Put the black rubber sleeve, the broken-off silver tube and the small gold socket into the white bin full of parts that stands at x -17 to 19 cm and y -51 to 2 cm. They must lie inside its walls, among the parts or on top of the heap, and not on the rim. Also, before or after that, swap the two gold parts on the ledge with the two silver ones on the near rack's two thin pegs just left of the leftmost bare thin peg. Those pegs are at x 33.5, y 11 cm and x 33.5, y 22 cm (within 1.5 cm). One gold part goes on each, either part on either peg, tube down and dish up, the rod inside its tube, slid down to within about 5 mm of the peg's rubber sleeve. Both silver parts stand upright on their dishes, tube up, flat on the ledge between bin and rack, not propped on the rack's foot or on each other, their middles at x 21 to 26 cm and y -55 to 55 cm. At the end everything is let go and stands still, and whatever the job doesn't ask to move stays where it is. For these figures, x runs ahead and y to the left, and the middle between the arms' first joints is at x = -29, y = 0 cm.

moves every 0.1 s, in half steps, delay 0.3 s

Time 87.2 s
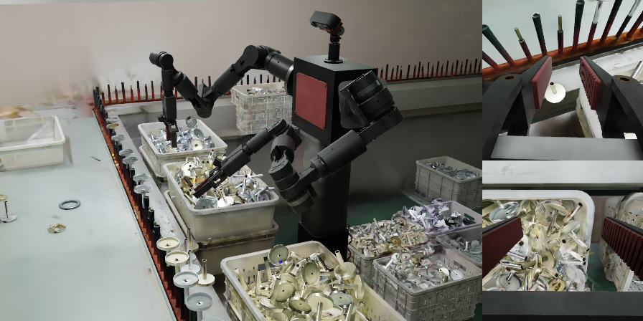C520 R425683787501600501466499594086e458651827 L460687671424565495495502600034e529641597

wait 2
L499508497499498502500e501502503
L497532486497492503500e504508508
L493564472494484504500e507516515
L493590461490480509500e511524523
L494604451486480516500e515530529
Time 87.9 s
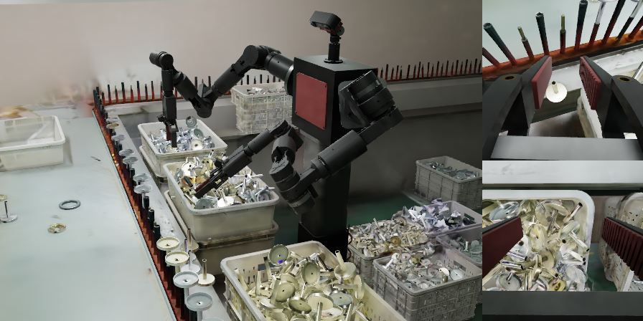C520 R425683787501600501466499594086e458651827 L460688669424564493493502600034e530642597

L496606445484482522500e520534533
L501600449485488529500e526538535
L502586458485496535500e529540538
L506570472486504538500e532540539
